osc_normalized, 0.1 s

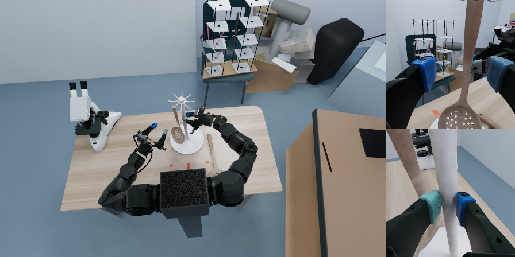R 426 -29 273, 48 85 -21, 87 -49 0, 19. L 346 94 324, 73 -65 23, -67 -74 5, 54. Camera -174 -26 1219, 49 -3 -87, -11 -99 -2

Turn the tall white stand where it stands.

[-0.001, 0.007, -0.002, 0.004, 0.000, -0.108, 0.90, -0.067, 0.092, -0.072, 0.076, 0.101, 0.076, -0.19]
